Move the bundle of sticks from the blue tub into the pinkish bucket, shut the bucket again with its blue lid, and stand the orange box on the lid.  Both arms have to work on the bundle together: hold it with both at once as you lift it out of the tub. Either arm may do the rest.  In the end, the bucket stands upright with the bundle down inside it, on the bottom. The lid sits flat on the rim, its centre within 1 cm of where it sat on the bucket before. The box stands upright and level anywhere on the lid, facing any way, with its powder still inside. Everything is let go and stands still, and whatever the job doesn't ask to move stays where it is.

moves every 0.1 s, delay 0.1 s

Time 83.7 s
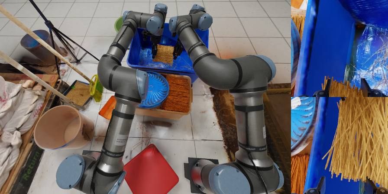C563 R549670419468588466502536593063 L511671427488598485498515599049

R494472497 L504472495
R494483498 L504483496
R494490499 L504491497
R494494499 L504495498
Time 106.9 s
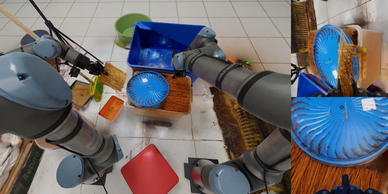C563 R543669370464592485481509598000 L433648360572569489433572515016

L395512443512506517490
L382513425511508520490
L415509441507506515490
L403510422506508518490
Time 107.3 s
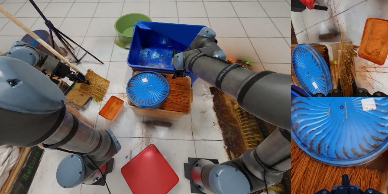C563 R543669370464592485481509598000 L405651345559580494424559527016

L397510404504509520490
L417508419502507516490
L416507405500508517490
L423506400498508516490
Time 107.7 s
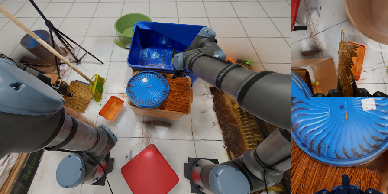C563 R543669370464592485481509598000 L383654326546588493418546534016

L429504396496509516490
L440503402495508514490
L457501422495506510490
L473501447497504506490
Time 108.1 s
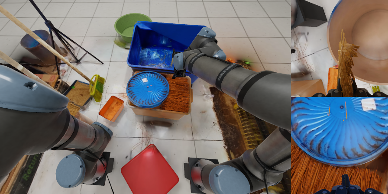C563 R543669370464592485481509598000 L366654302534593488415536538016

L485500468498502503490
L493500483
L497500492
L499500496
